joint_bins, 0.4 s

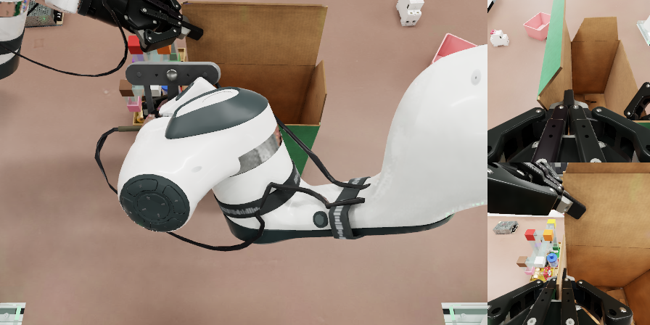R joints 60 25 9 -103 -70 127 113, 402 86 242, 77 3 -64, 2 -100 -2, 4. L joints -49 3 17 -124 -78 132 114, 466 67 329, 0 -84 -55, -100 2 -3, 0. Camera 20 -6 834, 40 -1 -92, -1 -100 1

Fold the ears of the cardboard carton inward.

128 128 128 128 128 128 128 1 130 137 130 137 131 125 125 0
